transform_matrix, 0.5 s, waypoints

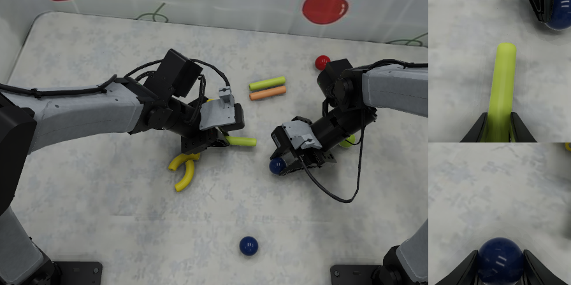R 222 -128 34, -31 67 -67, 91 41 -2, 34. L 276 -12 37, 2 -66 -75, -100 -7 3, 17. Camera -20 -1 678, 41 1 -91, 1 -100 -1
right matrix: -0.264 0.913 -0.311 0.222 0.620 0.408 0.670 -0.128 0.739 -0.016 -0.674 0.034; gripper: 0.034
left matrix: 0.073 -0.997 0.019 0.276 -0.744 -0.067 -0.665 -0.012 0.664 0.034 -0.747 0.037; gripper: 0.017

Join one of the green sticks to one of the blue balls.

right matrix: -0.265 0.913 -0.309 0.222 0.620 0.407 0.671 -0.128 0.738 -0.014 -0.674 0.034; gripper: 0.023
left matrix: -0.029 -0.999 -0.045 0.239 -0.719 0.052 -0.693 -0.013 0.694 0.013 -0.720 0.042; gripper: 0.003
